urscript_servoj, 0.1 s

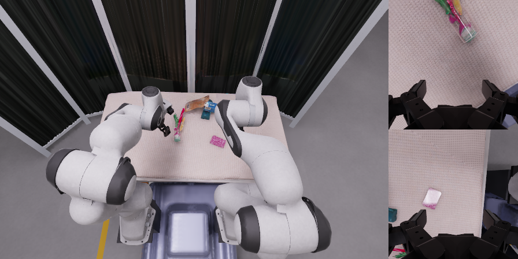R joints 0 -40 0 -153 0 111 46, 326 -247 305, -3 0 -100, -100 1 3, 85. L joints 5 -17 -22 -153 -7 137 -17, 389 142 193, 1 2 -100, -62 -78 -2, 85. Camera -194 -38 1204, 50 -1 -86, 0 -100 1
servoj([-0.0020, -0.6923, 0.0085, -2.6721, 0.0071, 1.9432, 0.8012]) # right
rq_move(0) # right
servoj([0.0833, -0.3027, -0.3757, -2.6679, -0.1293, 2.3854, -0.2929]) # left
rq_move(0) # left

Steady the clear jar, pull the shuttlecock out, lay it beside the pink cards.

servoj([0.1421, 0.0200, -0.5041, -2.5332, 0.0123, 2.5464, -0.9198]) # left
